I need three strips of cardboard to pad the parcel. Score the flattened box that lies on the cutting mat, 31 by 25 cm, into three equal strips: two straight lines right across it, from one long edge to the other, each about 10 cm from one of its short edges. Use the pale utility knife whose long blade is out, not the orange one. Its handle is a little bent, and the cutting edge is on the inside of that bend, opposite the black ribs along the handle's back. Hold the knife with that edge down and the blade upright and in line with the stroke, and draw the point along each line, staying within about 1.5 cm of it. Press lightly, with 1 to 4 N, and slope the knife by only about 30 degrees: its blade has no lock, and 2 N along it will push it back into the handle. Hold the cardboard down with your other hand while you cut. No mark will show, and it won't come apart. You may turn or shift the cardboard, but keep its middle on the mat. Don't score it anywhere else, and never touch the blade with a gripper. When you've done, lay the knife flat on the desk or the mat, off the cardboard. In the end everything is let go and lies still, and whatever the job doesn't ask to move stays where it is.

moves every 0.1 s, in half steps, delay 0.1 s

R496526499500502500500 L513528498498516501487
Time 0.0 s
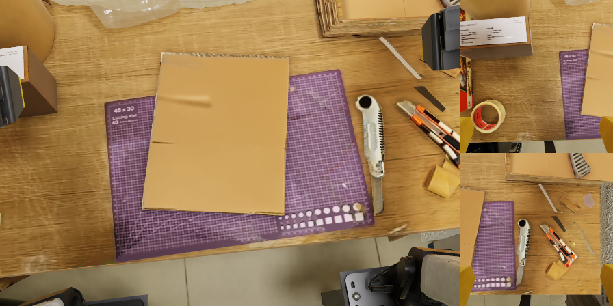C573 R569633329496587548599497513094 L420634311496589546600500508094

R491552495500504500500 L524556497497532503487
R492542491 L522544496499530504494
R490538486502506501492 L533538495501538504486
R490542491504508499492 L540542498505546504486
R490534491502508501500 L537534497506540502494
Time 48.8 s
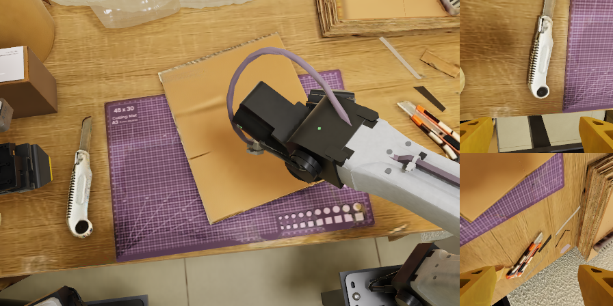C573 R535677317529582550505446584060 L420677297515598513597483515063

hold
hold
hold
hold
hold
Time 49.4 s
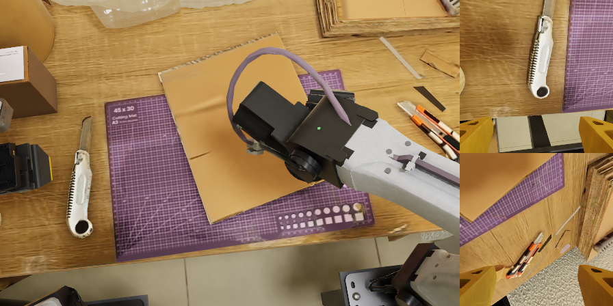C573 R535677317529582550505447584060 L420677297515598513597483515063

done
